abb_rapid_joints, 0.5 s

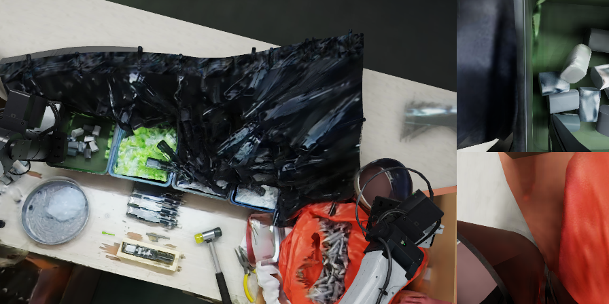R joints -33 147 137 -48 7 57, 509 -589 94, 38 -39 -84, -92 -5 -40, 24. L joints -3 133 107 -48 3 -11, 508 195 36, 26 -6 -96, 12 -99 9, 21. Camera 348 -131 890, 27 -8 -96, 19 -97 13
T_ROB_R: MoveAbsJ [-33.4,147.1,137.5,-48.0,6.9,56.9], vmax, fine, tool0;
T_ROB_R: g_MoveTo 23.7;
T_ROB_L: MoveAbsJ [-3.0,133.3,106.7,-48.4,2.6,-11.3], vmax, fine, tool0;
T_ROB_L: g_MoveTo 20.6;

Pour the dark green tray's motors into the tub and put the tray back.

T_ROB_R: MoveAbsJ [-33.3,147.1,137.1,-48.7,7.3,56.1], vmax, fine, tool0;
T_ROB_R: g_MoveTo 22.7;
T_ROB_L: MoveAbsJ [-2.3,133.4,106.5,-48.7,3.8,-10.7], vmax, fine, tool0;
T_ROB_L: g_MoveTo 0.0;
